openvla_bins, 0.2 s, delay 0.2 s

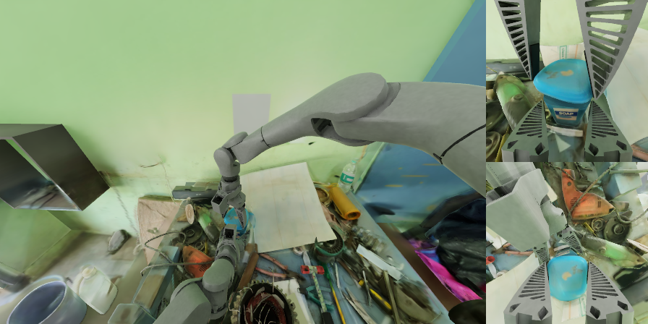R -42 261 657, 2 85 52, -86 -25 44, 96. L -31 330 703, 11 3 99, 99 6 -12, 110. Base. Camera 702, -1 -86 -51

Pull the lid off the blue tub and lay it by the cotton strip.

134 121 124 128 129 128 160 128 126 127 129 129 128 242 128 128 128
